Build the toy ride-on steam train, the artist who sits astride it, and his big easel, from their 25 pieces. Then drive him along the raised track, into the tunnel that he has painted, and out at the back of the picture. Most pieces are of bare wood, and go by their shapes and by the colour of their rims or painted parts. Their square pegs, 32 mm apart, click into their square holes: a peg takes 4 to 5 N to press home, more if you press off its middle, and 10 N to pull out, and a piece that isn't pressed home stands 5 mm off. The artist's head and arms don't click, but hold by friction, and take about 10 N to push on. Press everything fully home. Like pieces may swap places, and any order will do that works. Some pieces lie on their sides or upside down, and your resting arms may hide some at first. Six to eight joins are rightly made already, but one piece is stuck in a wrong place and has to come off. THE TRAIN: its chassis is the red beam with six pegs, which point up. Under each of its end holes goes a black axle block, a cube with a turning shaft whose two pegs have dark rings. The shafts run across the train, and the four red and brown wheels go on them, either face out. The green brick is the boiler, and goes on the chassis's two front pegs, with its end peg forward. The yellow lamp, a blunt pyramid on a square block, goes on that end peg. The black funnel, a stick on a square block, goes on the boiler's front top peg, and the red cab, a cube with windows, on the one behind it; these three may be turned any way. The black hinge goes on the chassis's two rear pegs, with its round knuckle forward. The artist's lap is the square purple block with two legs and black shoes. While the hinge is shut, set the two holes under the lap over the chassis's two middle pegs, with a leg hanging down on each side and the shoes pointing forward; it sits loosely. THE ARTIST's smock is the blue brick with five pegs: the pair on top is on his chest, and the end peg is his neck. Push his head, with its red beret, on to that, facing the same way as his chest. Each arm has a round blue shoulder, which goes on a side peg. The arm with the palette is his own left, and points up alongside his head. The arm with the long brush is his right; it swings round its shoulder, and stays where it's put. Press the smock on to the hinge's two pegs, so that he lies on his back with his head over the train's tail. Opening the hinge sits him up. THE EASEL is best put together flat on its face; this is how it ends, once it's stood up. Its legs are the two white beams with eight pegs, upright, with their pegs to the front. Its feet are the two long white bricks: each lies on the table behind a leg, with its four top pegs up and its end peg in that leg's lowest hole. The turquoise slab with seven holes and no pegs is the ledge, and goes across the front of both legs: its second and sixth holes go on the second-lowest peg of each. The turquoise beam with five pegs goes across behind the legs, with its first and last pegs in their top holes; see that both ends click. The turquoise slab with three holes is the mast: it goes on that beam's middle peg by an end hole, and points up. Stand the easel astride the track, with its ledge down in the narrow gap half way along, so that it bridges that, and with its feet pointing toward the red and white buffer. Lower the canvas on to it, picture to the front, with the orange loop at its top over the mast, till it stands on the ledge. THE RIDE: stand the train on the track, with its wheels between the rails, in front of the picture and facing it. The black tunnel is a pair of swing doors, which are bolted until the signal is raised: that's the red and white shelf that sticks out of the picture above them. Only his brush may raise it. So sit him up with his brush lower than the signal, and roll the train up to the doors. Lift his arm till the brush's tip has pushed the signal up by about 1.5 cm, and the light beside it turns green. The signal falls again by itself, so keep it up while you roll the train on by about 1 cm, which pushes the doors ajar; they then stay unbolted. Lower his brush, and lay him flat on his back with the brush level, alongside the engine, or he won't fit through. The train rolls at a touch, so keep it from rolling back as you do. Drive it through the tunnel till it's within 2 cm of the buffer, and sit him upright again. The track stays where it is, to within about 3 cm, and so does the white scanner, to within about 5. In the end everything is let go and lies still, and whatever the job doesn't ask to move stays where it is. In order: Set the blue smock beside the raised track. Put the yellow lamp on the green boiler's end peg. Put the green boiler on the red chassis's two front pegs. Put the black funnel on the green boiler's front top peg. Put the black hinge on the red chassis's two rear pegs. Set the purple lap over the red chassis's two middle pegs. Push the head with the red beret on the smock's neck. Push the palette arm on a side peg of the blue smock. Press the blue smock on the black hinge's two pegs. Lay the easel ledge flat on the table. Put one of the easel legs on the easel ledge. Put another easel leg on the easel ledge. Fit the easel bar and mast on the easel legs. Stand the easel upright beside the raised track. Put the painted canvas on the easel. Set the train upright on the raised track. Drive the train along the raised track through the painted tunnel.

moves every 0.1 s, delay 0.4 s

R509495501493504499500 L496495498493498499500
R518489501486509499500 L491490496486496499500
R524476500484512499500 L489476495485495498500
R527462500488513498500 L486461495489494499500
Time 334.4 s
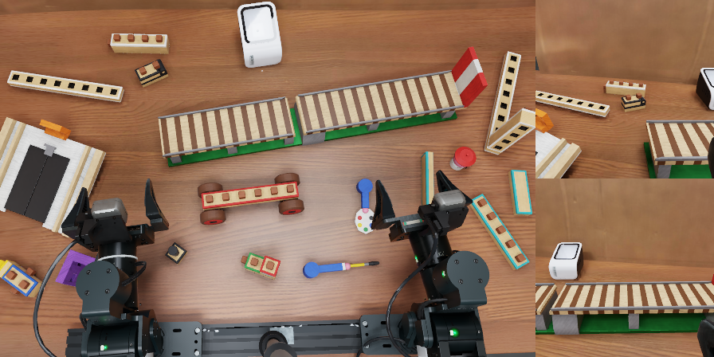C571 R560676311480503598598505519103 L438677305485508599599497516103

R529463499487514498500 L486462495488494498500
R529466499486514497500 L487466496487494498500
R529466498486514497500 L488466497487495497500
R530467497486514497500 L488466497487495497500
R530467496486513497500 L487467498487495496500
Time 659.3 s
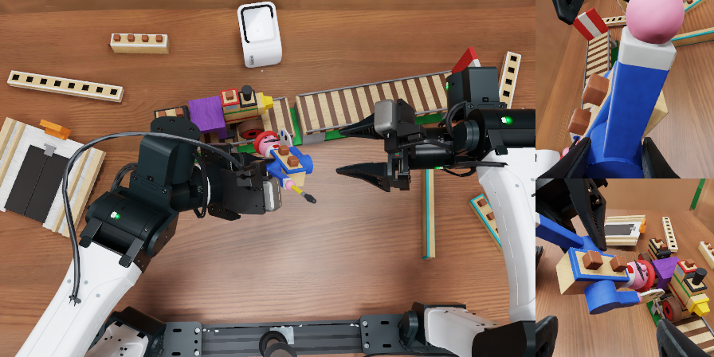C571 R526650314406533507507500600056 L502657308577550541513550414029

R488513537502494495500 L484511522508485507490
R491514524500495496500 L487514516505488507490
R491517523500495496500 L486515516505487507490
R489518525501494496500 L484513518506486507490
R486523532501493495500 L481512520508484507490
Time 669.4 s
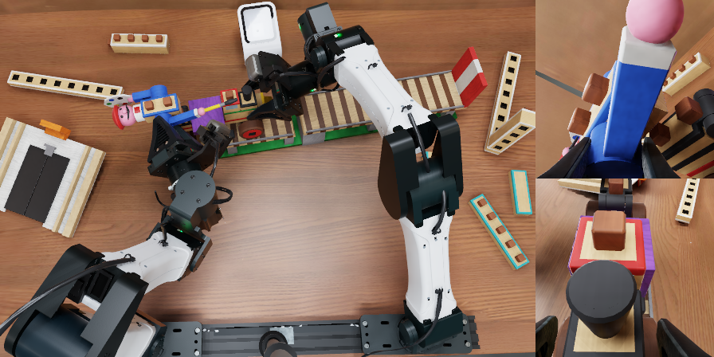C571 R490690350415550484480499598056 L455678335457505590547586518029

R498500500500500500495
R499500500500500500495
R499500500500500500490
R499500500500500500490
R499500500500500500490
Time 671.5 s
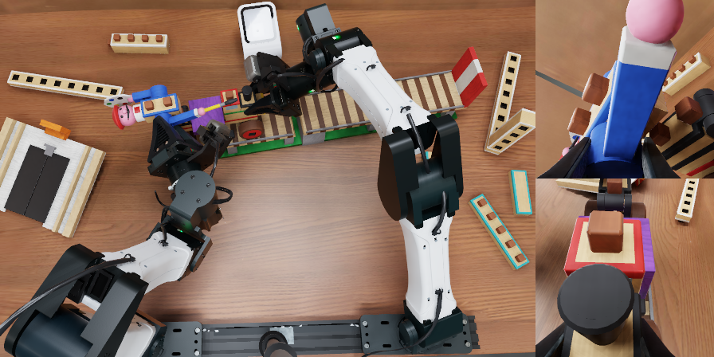C571 R490691350415550484481499598031 L455678336457504590547586519029

L499508498499501501490
L499508498
L500507499498502501490
L502508500498502501490
L503507502498502501490
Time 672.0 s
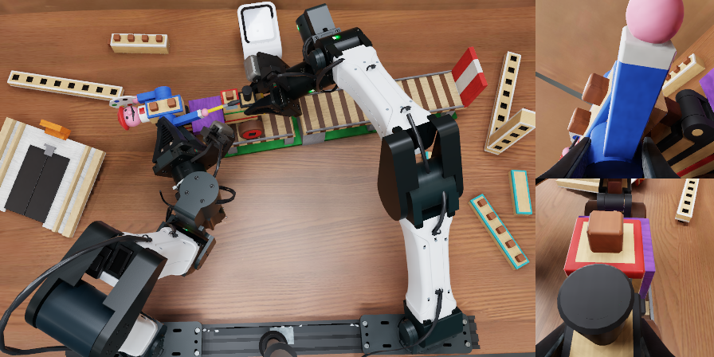C571 R490691350415550484481499598031 L456682337457504590547586519029

L505507503498503501490
L504507502498503501490
L503507501498503501490
L503507501498503501490
L504507501498503501490
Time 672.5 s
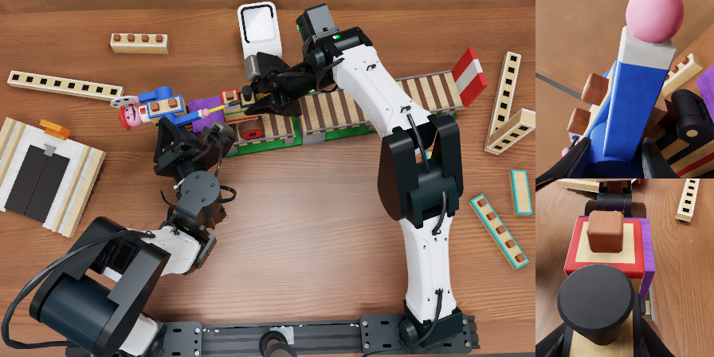C571 R490690350415550484481500598031 L456682337457504590548586519029

L504507501498503501490
L503507501498503501490
L503507501498503501490
L503507501498503501490
L503507501498503501490
L503507501498503501490
L503507501498503501490
L503507501498503501490
L503506500498503501490
L503506500498503501490
L504507500497503501490
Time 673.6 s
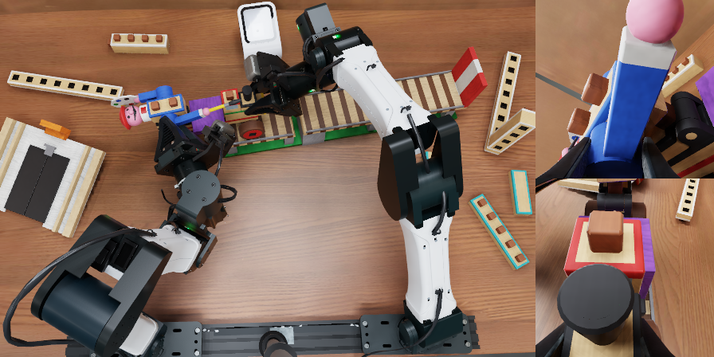C571 R490690350415551484481500598031 L456682338457503590548586520029

L505507500497504501490
L506507500497504501490
L507507500497505501490
L508507499497505501490
L509507499497505501490
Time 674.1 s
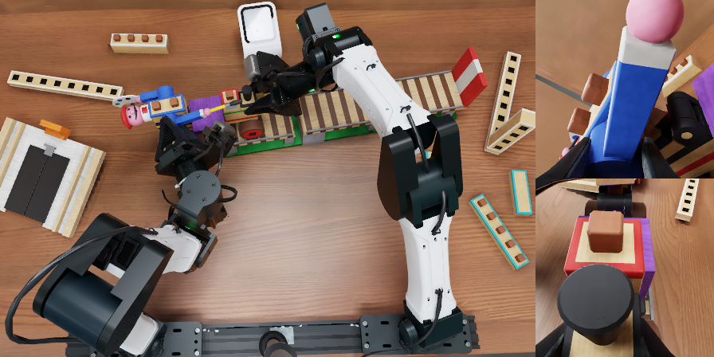C571 R490690350415550484482500598031 L457683338458504590548586519029

L508507499498505501490
L508505500499505500490
L508505500499505500490
L508504499498505501490
L508504499498505501490
L508504499498505500490
L508504499498505500490
L508504499499505500490
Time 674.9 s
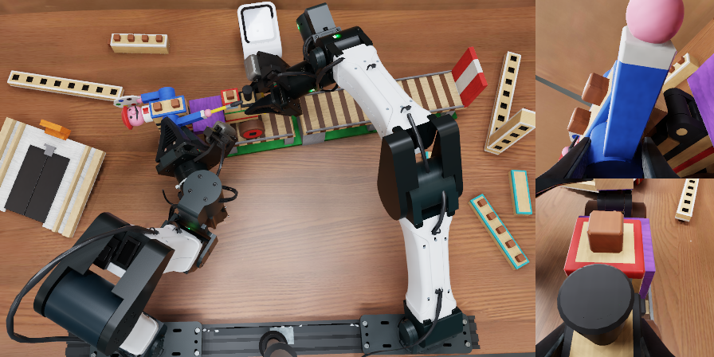C571 R490690350415550484481499598031 L457684338458505590547586518029

L503510498494503503490
L499518496488501506490
L500524495484501507490
L500531494482501508490
L499533493483504507490
L499535491484508506490
L499533491487507505490
L501532492489506505490
L501532492489505505490
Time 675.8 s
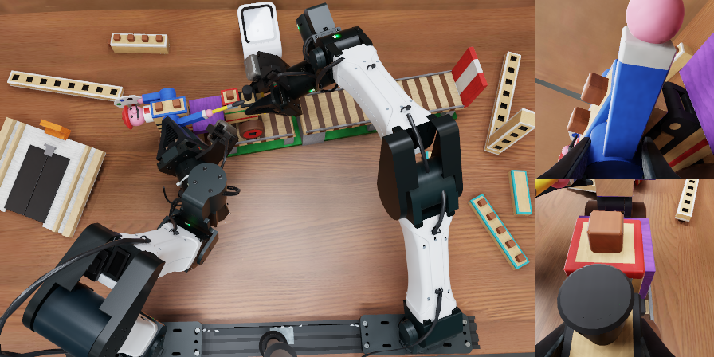C571 R490690350415550484481499598031 L457685338456511589544589510029

L501533491488505505490
L501520494493504503490
L500507498497503501490
L500501499500502500490
L500494500502501499490
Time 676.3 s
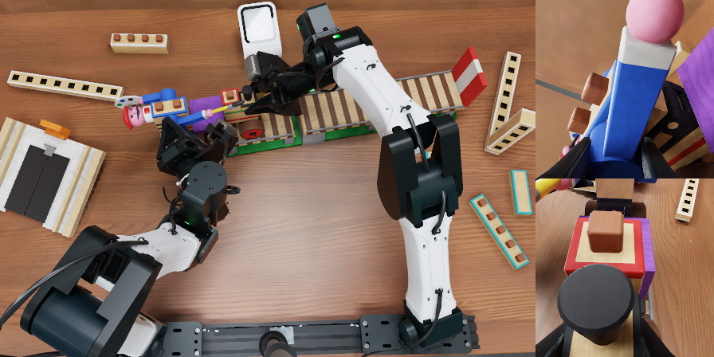C571 R490690350415550484481499598031 L457685338456512589544589510029

L501495500
L500495500
L500495500
L500496500
L500496500
L500496500
L500496500
L500496500
L500496500
L500496500
L501496500
L501496500
L501496500
L502496500
L502496500
L502496500
L501496500
L501496500
L501496500
L502497500
L502496500501502499527
L501496500501502499527
L501497500501502499523
R502500501 L498498498
R502500501 L496499497
R502500501 L494498497500496500500
R501500501 L494498496500496500500
L494498496500496500500
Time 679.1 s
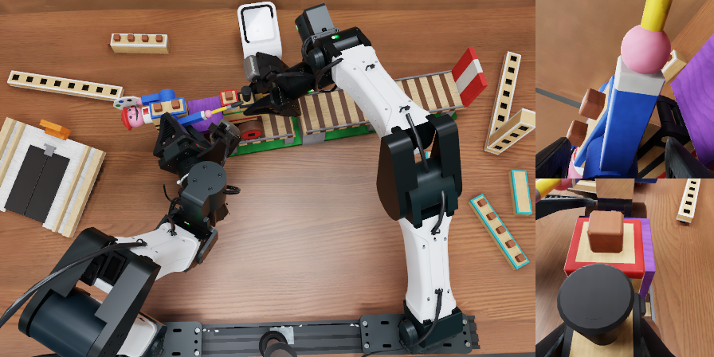C571 R489690350415550484481500598031 L459684339461512591545589508055

L493499497500496500500
L493500497500496501500
R502500501 L494500497500496501500
L494500497500496501500
L494500497500496501500
L494500497500496501500
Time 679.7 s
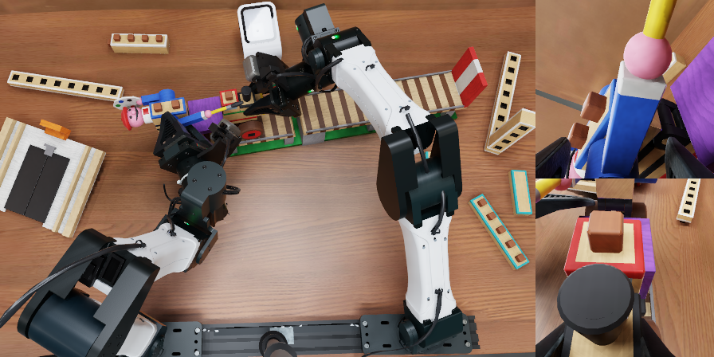C571 R489690350415550484481500598031 L459684339461511592546589508055

L494500497500496501500
L494500497500496501500
L494501497500496501500
L494501497500497501500
L495502497499497501500
L496503497
L496503497
L496503497
L496503498
L496503498
L497502498
L498502498
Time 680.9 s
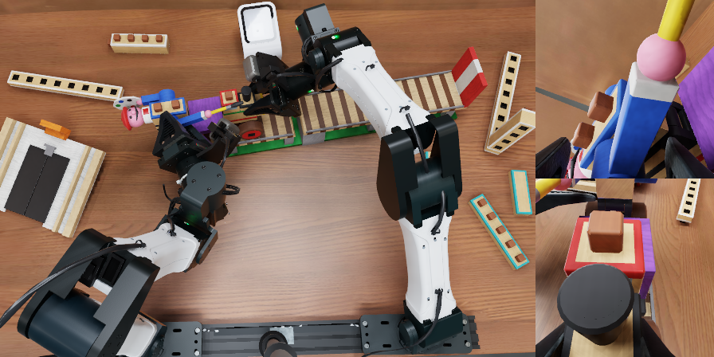C571 R489690350415550484481500598031 L459683339460510591546588510055

L499502499
L499502499
L499502499
L499502499
L499502499
L498501499
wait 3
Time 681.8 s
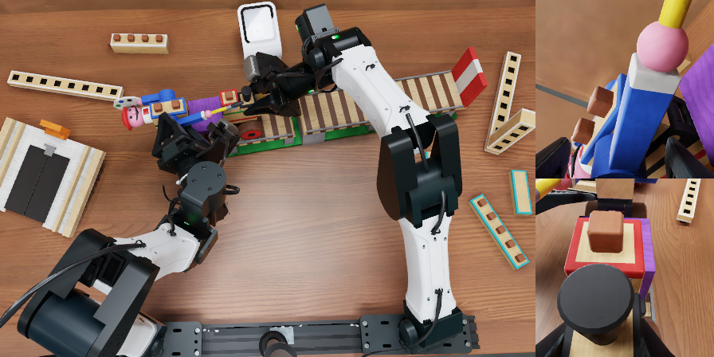C571 R489690350415550484481500598031 L458684338459511590545589510055

L504499491
L507498482
L509497475500498500500
L509497473
L503477470500498499500
L497458466501500499500
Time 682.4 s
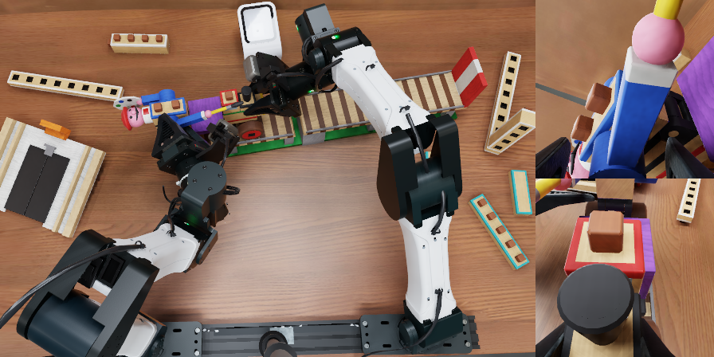C571 R489690350415550484481500598031 L459683336459511590544589509055

L498434477502502495500
L502428491500504494500
L508423509497506490460
L512421519494508485460
L511434524490508482465
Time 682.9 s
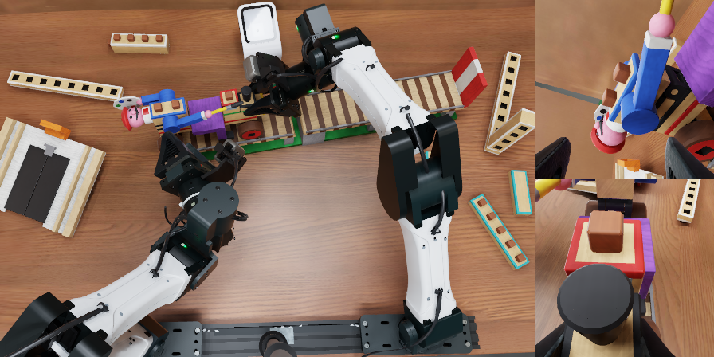C571 R489690350415550484481500598031 L460674324459516590539592501055

L511446527488507479484
L511467527485505478500
L512479527484504477500
L511489525484502476500
L510495523485500475500
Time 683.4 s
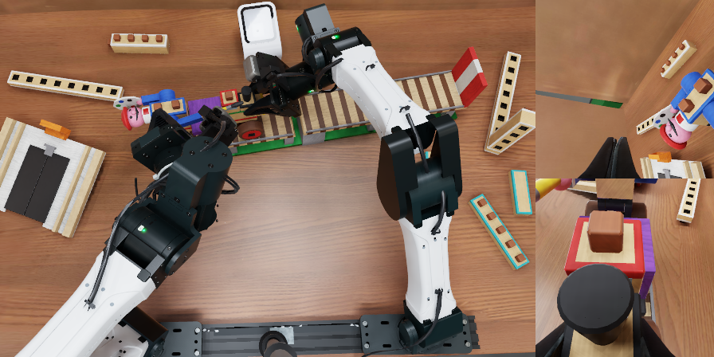C571 R489690350415550484481500598031 L459647327464535587544588483000

L509502521485498475500
L509507520485497476500
L508513520485496476500
L507517519484494477500
L506522518484493477500
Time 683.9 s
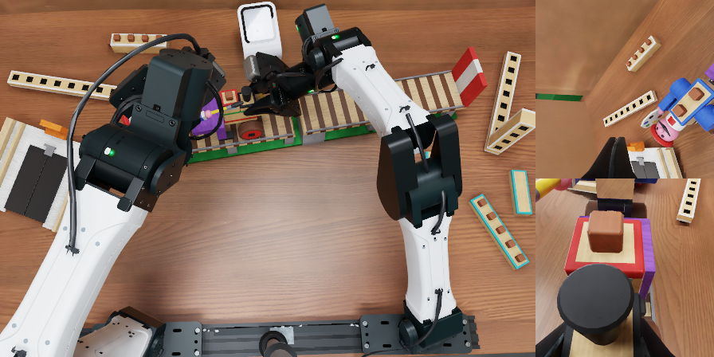C571 R489690350415550484481500598031 L458643335472564572562569463000

L506526518485492477500
L505534515486492478500
L505536513487492480500
L506531510489494484500
L507528507492496488500
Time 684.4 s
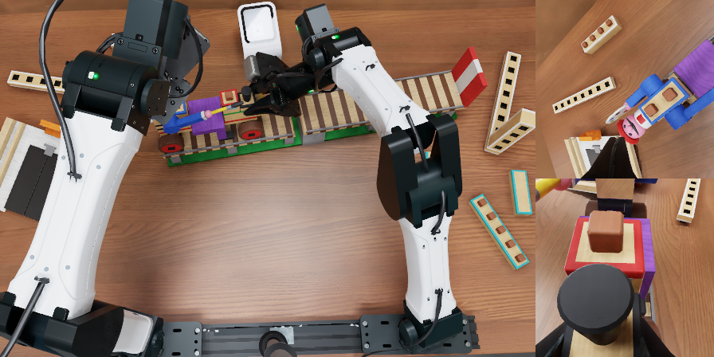C571 R489690350415550484481500598031 L456650340482584551580543457000

L507524505495497491500
L505524503496498493500
L503525502496498494500
L502521502497499495500
L502517502497499496500
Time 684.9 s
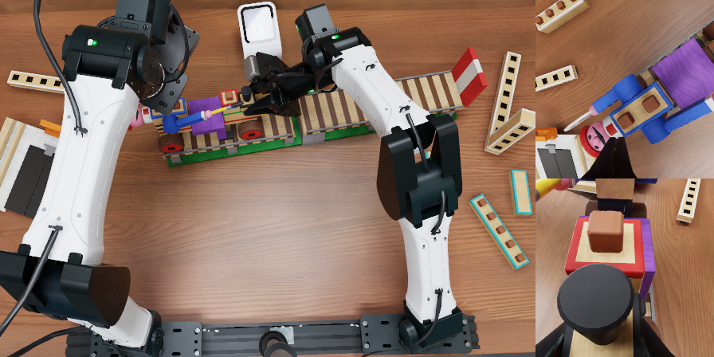C571 R489690350415550484481500598031 L456661343492592539588525460000

L503515502498499496500
L502514502498499496500
L502516502498499496500
L502514502498499496500
L502510502498499496500
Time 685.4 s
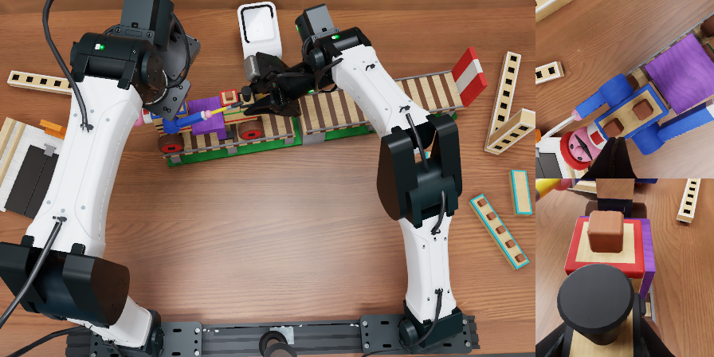C571 R489690350415550484481500598031 L456667343493593536589522461000

L502507502499499497500
L502507502499500497500
L502507502499500497500
L502506502499500497500
L502506502499500497500
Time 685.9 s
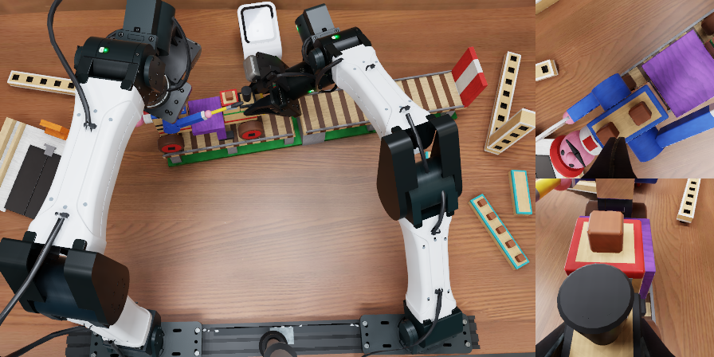C571 R489690350415550484481500598031 L456670342494594535590520461000

L502506503499500497500
L502506503499500497500
L502506503499500497500
L502506503499500497500
L502506503499500497500
L502506502
L502506501
L501506501
L501505501
L500505501
L500505501
L500505501
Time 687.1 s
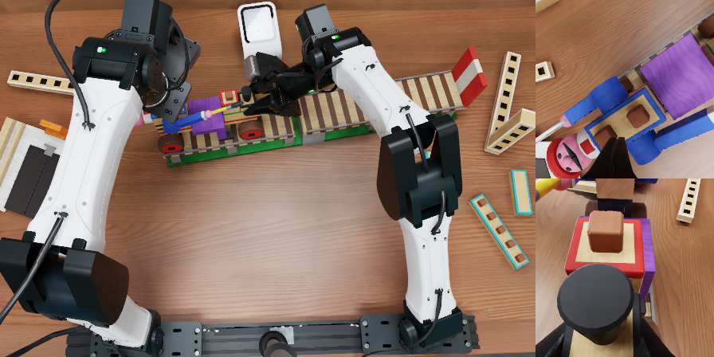C571 R489690350415550484481500598031 L456670343496594535590518461000

L500505501
L500505501
L500505501
L500504500
L500503500
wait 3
L499507500
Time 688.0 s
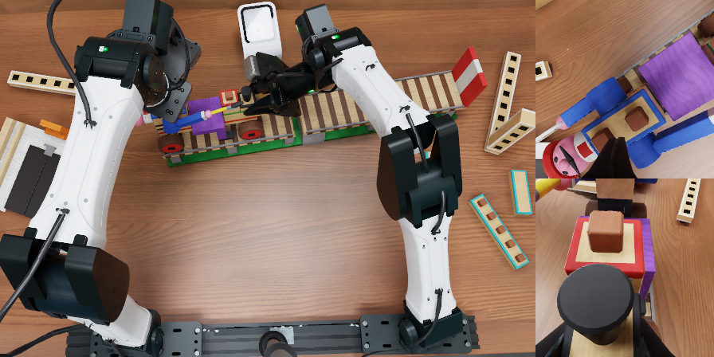C571 R489690350415550484481500598031 L457671343497594534590518461000

L499513499
L498517497
L498516497
L498515493497500500500
L500516489495500500500
L501519485492500500500
L501527481488501500500
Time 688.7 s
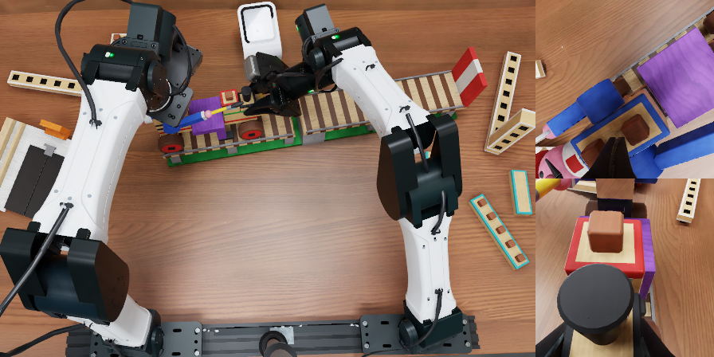C571 R490690350415550484481500598031 L456678343496594533591517461000

L501535478485501501500
L501542475482501501500
L501549471479501501500
L501555469477501501500
L501555469477501501500
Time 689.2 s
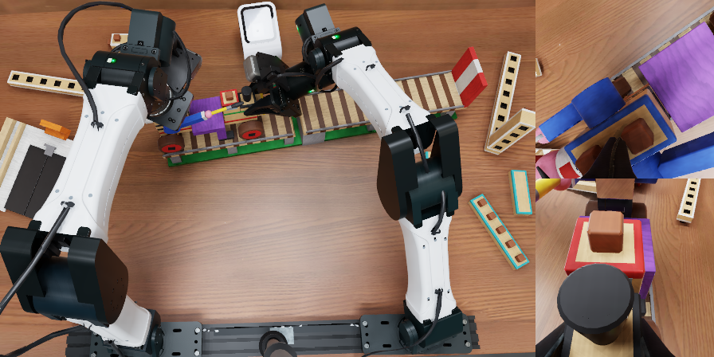C571 R490691350415550484481499598031 L456679343496594534591517462000

L501555469477501501500
L501555470477501501500
L501555471477501501500
L502557470477501501500
L502559470476501500500
L502558470476501500500
L502556469477501500500
L502540477483501500500
L501525484489501500500
L501512491495501500500
L501500498499500500500
L501486497500500500500
L501469498500500500500
L501470500
L502474508506500500500
L502486504504500500500
L502489502
L502489502
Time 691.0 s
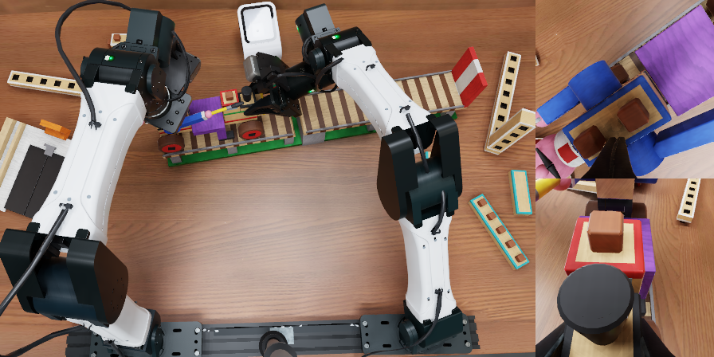C571 R490691350415550484481499598031 L455675342496595531591517461000

L501488503
L501489502
L502489503
L501489502
L501489502
L501489502
L502490502
L501490502
L501490502
L502490502
L502490502
L501490502
L501490502
L502490502
L501490502
L501490502
L501490502
L501490502
L501490502
L501490502
R497500500 L501490502
R494500499 L501491501
R495500499 L501494500
R495500499 L500496500
R496500499 L500496500
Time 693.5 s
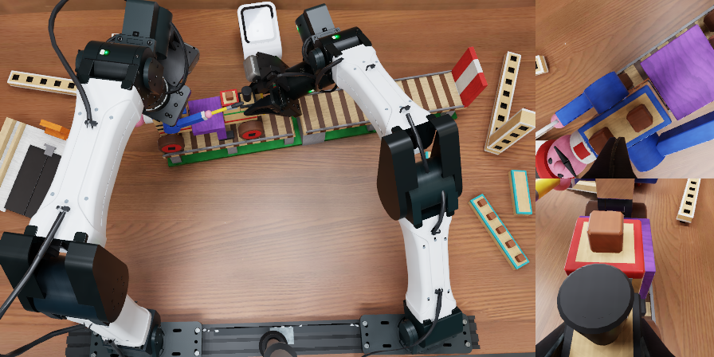C571 R490690350415550484481500598031 L456673343496594533591517462000

R496500499 L500496500
R496500499 L500497500
R496500499 L499497500
R496500499 L499497499
R496500499 L500497499
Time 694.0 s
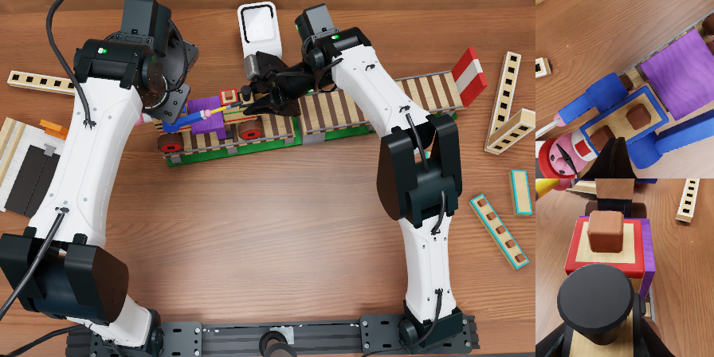C571 R489690350415550484482501598031 L456672343496594534591517462000

R497500499 L500497500
R497500499 L499498500
R497500499 L499498500
R497500499 L500498499
R497500499 L500498499
R497500499 L500498499
R497500499 L499498499
L499498499
L499498500
L500498499
L500498499
L500498499
L499498500
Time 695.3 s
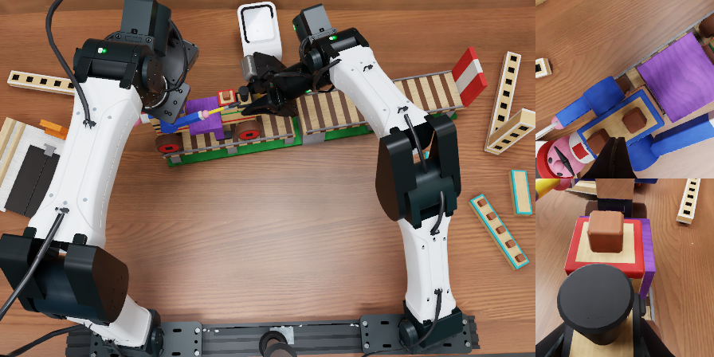C571 R488690350415550484481500598031 L456672343496594534591517462000

L499498499
L499498499
L500498499
L500498499
R500500500501499500527 L500498499
R500500500501499500527 L499498499
R501500501501500500516 L499498500
R502500502 L500498500
R502501502 L500498499
R502501501 L499498499
R502501502 L500498500
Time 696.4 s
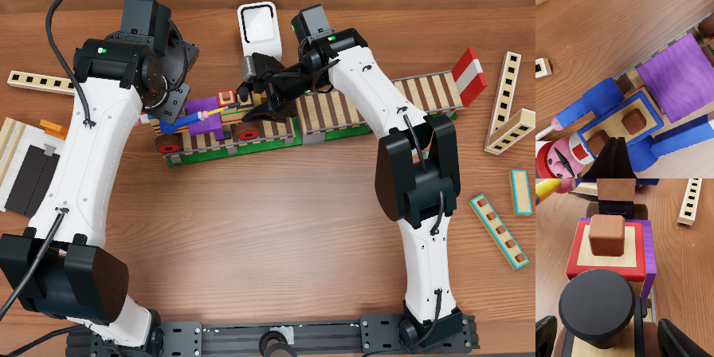C571 R488690349415550483481500598057 L456672343496594534591517462000

R502501501 L500498500
R502500501 L500498499
R502501501 L500498499
R502501501 L500498499
R502501501 L500498500
R502501501 L500498500
R502501501 L500498499
R503501501 L500498500
R502500501 L500498499
R502500501 L500498499
R502499501 L500498500
R502499501 L500498500
R502499501 L500498500
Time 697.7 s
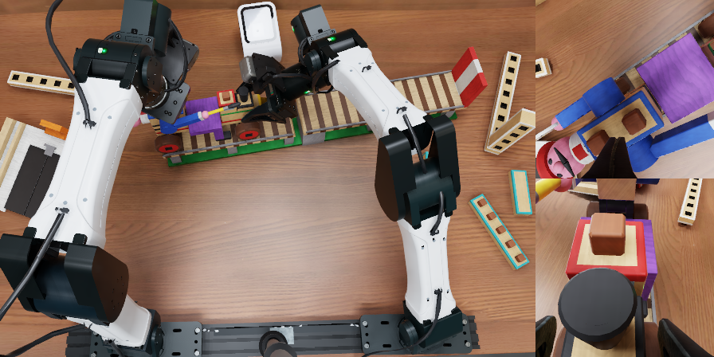C571 R488691349415550483481500598057 L456672343496594534591517462000

R502499502 L500498499
R502499501 L500498499
R502499502 L500498500
R502499502 L500498500
R502499502 L500498499
R502499502 L500498500
R502499502 L500498500
R502499502 L500498500
R502499501 L500498500
R502499501 L500498500
R502499501 L500498500
R516490504 L500498500
R530481507
R539471512
R542464519507500503500
R541475513505505498500
R539489508502509494500
R541500499495514488500
R544501495492517486500
R546503493491520485500
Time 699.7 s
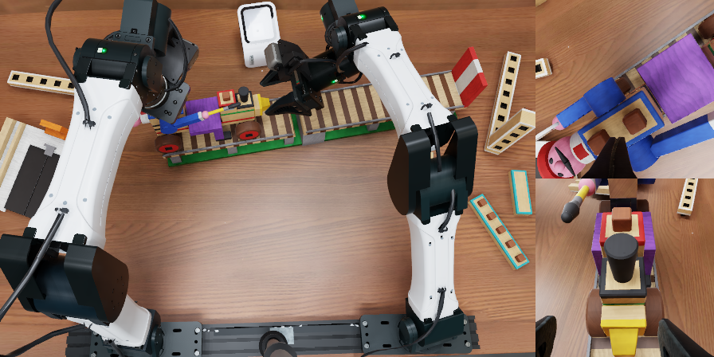C571 R502681351415551484484504599057 L456672343496594534591517462000

R547506491489522484500
R547509488488523484495
R547511487488523485495
R546513485488523486490
R546514485489524486490
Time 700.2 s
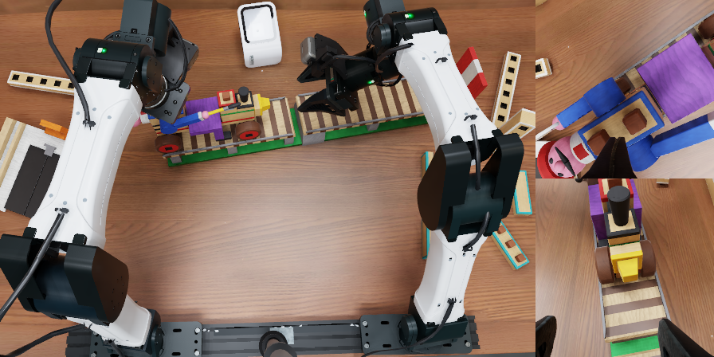C571 R518678348422562497505511599057 L456672343496594534591517462000

R545514482489524486493
R544515480489525486500
R531512488492518490500
R531514487492518491500
R534516484491520490500
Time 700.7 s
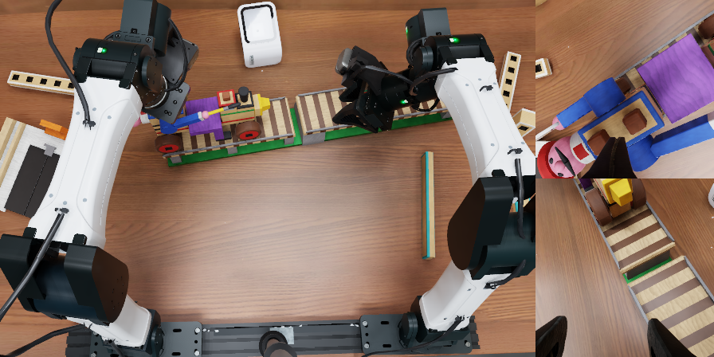C571 R535680341434574510535519592044 L456672343496594534591517462000

R529514486492517492500
R530513485493518491500
R532516482493520491500
R527515484493516492500
R528515483493518492500
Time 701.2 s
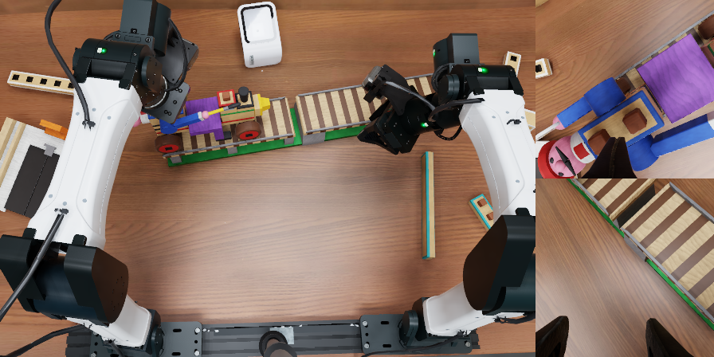C571 R547683334446582517557521580044 L456672343496594534591517462000

R531518480493520491500
R526516483493517493500
R527516482493519492500
R529519478493521492500
R526517481494517493500
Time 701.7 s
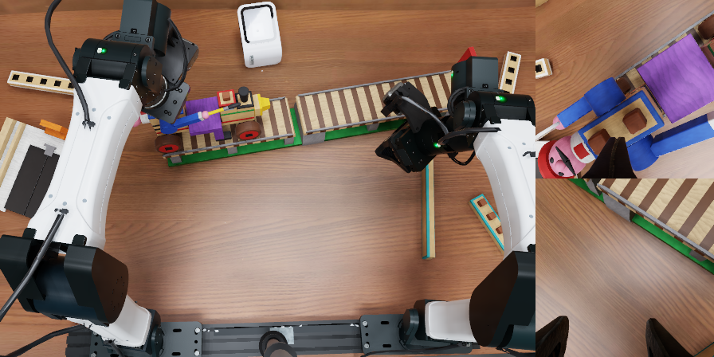C571 R556687326457587523573519565044 L456672343496594534591517462000

R527516480494519492500
R528519478494521492500
R524518480494518493500
R525518479494519493500
R527521476494521492500
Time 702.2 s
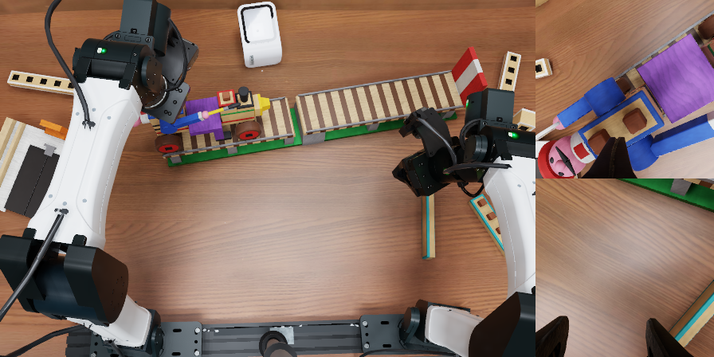C571 R564691319468591527586516548044 L456672343496594534591517462000

R523518479494518493500
R523519478494519493500
R525522475495521492500
R521519478495518493500
R521518478495518493500
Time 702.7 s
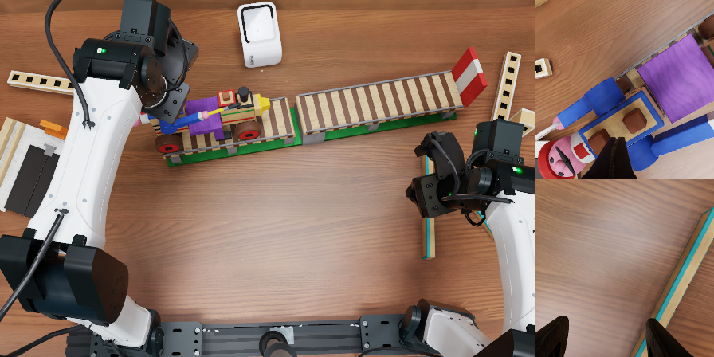C571 R572697309481594529596511526044 L456672343496594534591517462000

R521518479495518493500
R521519476494519494500
R517520485495514495500
R514520493496510496500
R510520496496507497500
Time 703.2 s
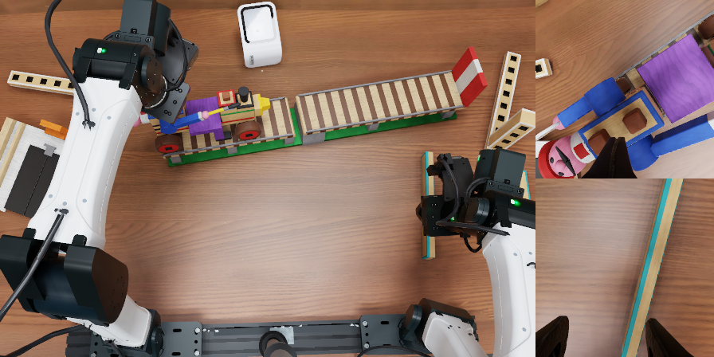C571 R578703301493595529600505506044 L456672343496594534591517462000

R508519496495505498500
R507518495495505498500
R507517495495504498500
R507516495495504498500
R506516495494504498500
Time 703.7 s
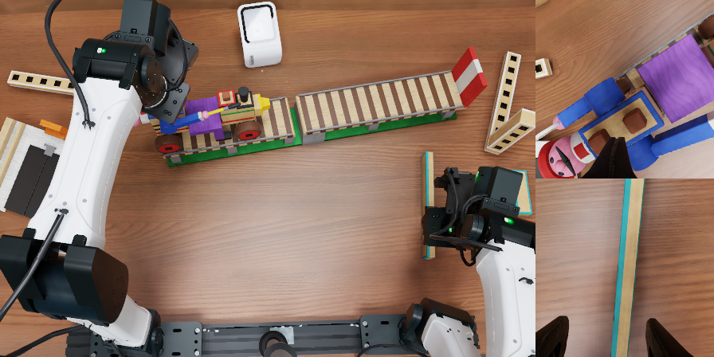C571 R581708299500595531600502495044 L456672343496594534591517462000

R506515495494504498500
R505513494494503499500
R505510495495503499500
R505508495495502499500
R505508495495502498500
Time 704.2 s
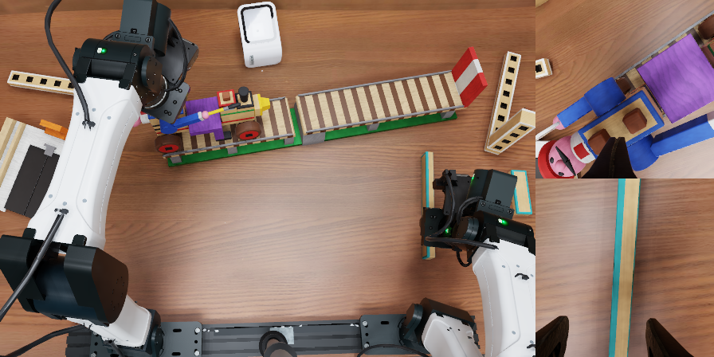C571 R581711299501595530600501493044 L456672343496594534591517462000

R505508495495502498500
R505508495495502498500
R505508495496502499500
R505508495495502499500
R504506496496502499500
R504505497497502499500
R504504498498502499500
R503504498498501499500
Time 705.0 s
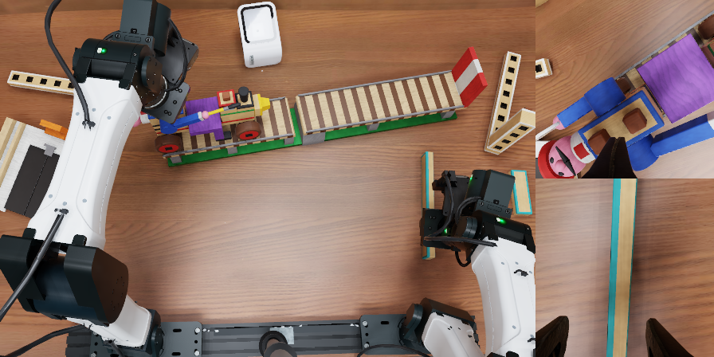C571 R582713298501596529600501493044 L456672343496594534591517462000

R503504497497501499500
R503504497497501499500
R503504497497501499500
R503504497497501499500
R503504497497501499500
R503504497497501499500
R503503498
R502501499
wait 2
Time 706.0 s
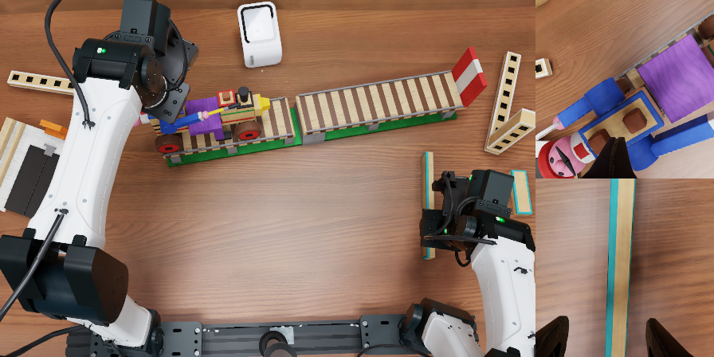C571 R582714298502596527600501492044 L456672343496594534591517462000

hold
R502508503
R502515505500502500500
R502519504
R500515499
R500512500
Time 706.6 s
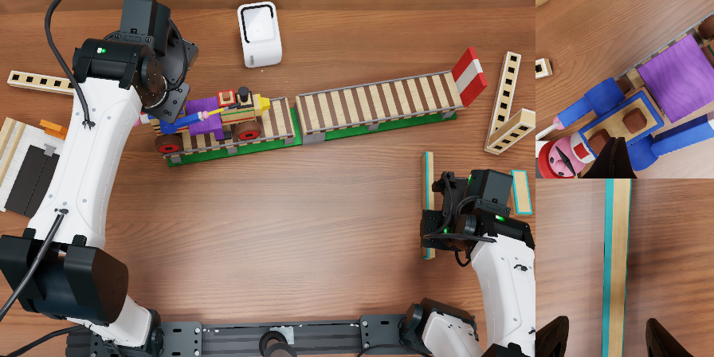C571 R582714298502596526600500492044 L456672343496594534591517462000

R500511501
R499511500
R499511499
R499510500
R499511500
